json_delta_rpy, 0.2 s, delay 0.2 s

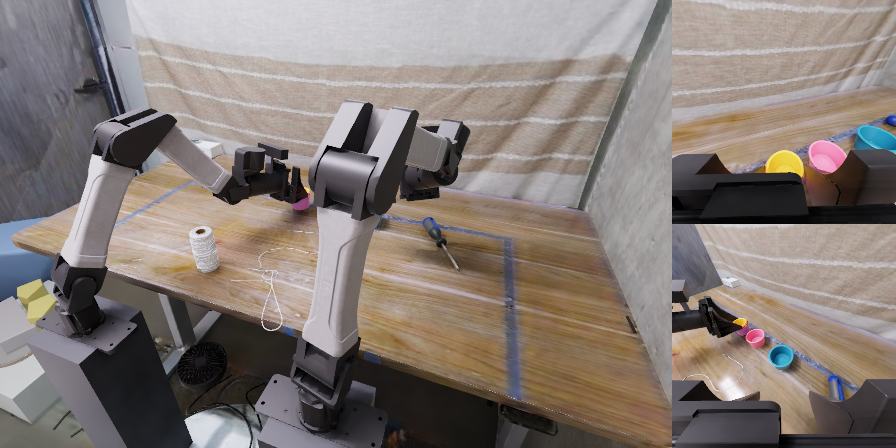R 465 -260 142, 66 57 -49, 63 -78 -5, 74. L 551 53 63, 92 -32 -22, -33 -94 0, 55. Camera -293 -387 539, 80 30 -53, 35 -94 0

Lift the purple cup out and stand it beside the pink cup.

{"left": {"position": {"x": 0.0, "y": 0.3, "z": -5.5}, "rotation": {"roll": 0.0, "pitch": 0.2, "yaw": 0.1}, "grip": 0.67}}
